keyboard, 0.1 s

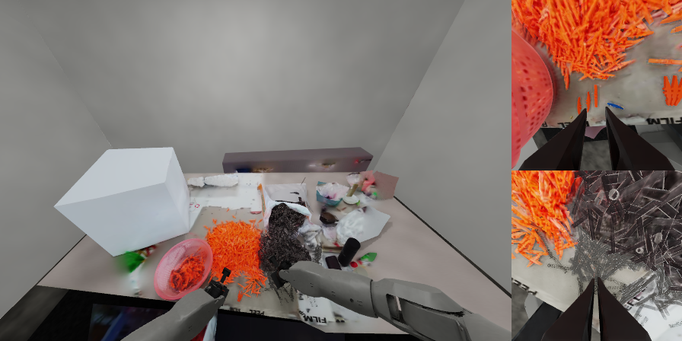R 110 955 318, -10 98 17, 85 -1 52, 5. L -220 958 269, -17 93 34, 90 29 -34, 29. Base. Camera 1015, -1 56 83, 100 2 0

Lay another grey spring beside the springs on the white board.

R> d15 r3 s5 e1 x5 L> d3 r6 s2 z42
